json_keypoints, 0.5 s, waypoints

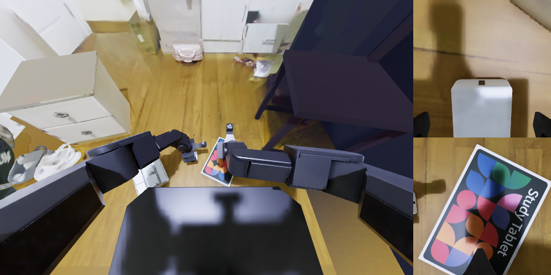R 471 -67 208, 43 1 -90, 0 -100 -1, 0. L 520 107 41, 2 -21 -98, -99 -13 1, 81. Base. Camera 217 26 761, 50 0 -86, 0 -100 0
{"right": {"points": [419.8, -68.3, 316.3, 471.3, -57.2, 208.0, 471.4, -77.2, 207.9]}, "left": {"points": [518.0, 132.8, 158.3, 470.2, 100.3, 41.5, 570.6, 113.8, 40.6]}, "base": [0.0, 0.0, 0.000]}

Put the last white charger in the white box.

{"right": {"points": [419.9, -68.1, 316.3, 471.4, -57.1, 208.0, 471.4, -77.1, 207.8]}, "left": {"points": [517.1, 133.6, 134.0, 468.1, 101.8, 17.4, 569.4, 115.7, 15.8]}}
